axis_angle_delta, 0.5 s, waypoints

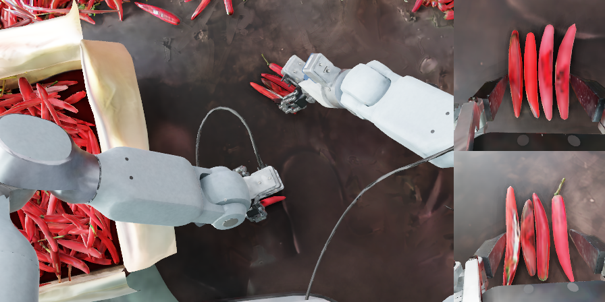R 490 -182 13, 31 40 -86, 79 -61 1, 79. L 256 -92 13, 8 -25 -97, -95 -30 0, 73. Camera 167 -20 1242, 15 -2 -99, -11 -99 0

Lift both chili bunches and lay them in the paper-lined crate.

right position: -0.1 0.2 -0.1; rotation: 0.68 0.59 -0.43 0.2; gripper: 6.0
left position: -0.1 -0.1 0.0; rotation: -0.83 0.51 0.21 0.2; gripper: 5.3
